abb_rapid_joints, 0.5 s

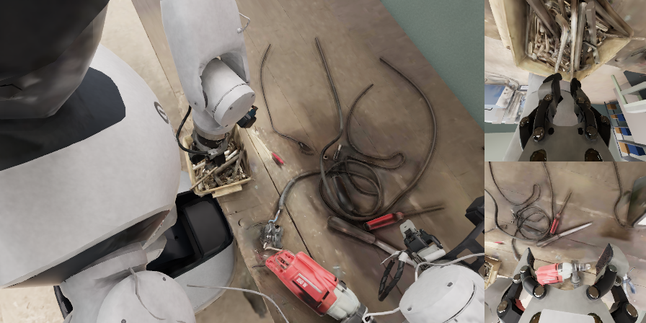R joints -46 -18 72 -114 -15 15 80, 460 -348 220, 55 14 -82, 26 -97 1, 120. L joints -45 -85 39 -123 -139 38 5, 172 14 95, -23 -7 -97, 30 -95 0, 16. Camera 145 -233 775, 14 30 -94, 91 -42 0
T_ROB_R: MoveAbsJ [-46.3,-18.2,71.7,-114.0,-15.2,14.6,79.7], vmax, fine, tool0;
T_ROB_R: g_MoveTo 120.2;
T_ROB_L: MoveAbsJ [-44.9,-85.1,39.0,-123.0,-139.1,37.8,4.9], vmax, fine, tool0;
T_ROB_L: g_MoveTo 15.5;

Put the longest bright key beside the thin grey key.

T_ROB_L: MoveAbsJ [-45.0,-89.1,38.9,-121.6,-142.0,35.4,5.5], vmax, fine, tool0;
T_ROB_L: g_MoveTo 16.1;
